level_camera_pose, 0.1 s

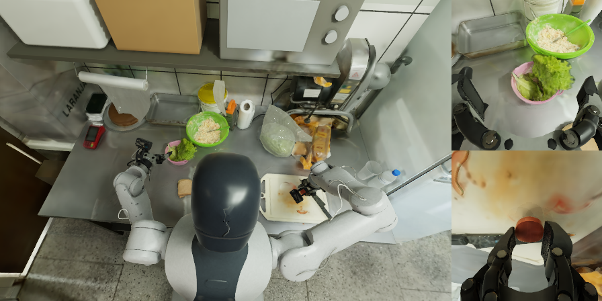R 453 1116 408, -1 100 0, -45 0 89, 35. L -319 912 563, 33 26 91, 94 2 -35, 121. Camera 1167, 1 86 51, 100 -1 0
R613779352499600500455500589035 L420728391533526591594502465121

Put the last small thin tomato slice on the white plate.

R613778352500600500455500589033
